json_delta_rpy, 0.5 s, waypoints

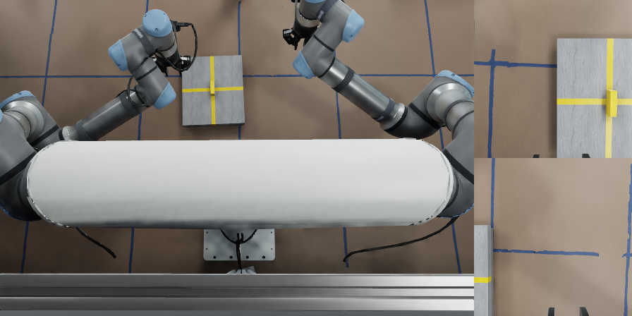R 568 -214 302, -1 0 -100, 3 -100 0, 27. L 495 222 261, 0 0 -100, 3 -100 0, 44. Camera -155 -6 1602, 25 1 -97, -1 -100 -1

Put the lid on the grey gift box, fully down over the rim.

{"right": {"position": {"x": -0.1, "y": 0.0, "z": 0.0}, "grip": 0.30}, "left": {"position": {"x": 0.0, "y": -2.2, "z": -0.6}, "rotation": {"roll": 0.0, "pitch": 0.0, "yaw": -0.2}}}
